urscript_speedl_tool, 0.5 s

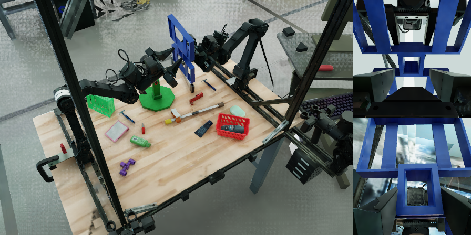R 38 608 906, -65 -50 -57, -53 -23 81, 42. L -3 609 881, 77 -53 35, -52 -23 82, 56. Camera 1036, 0 74 67, 100 0 0

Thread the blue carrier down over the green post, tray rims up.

speedl(in_tool([0.000, 0.000, 0.000, 0.00, 0.00, 0.00]), a=5) # right
rq_move(255) # right
speedl(in_tool([0.000, 0.001, -0.021, 0.00, 0.00, 0.00]), a=5) # left
rq_move(76) # left
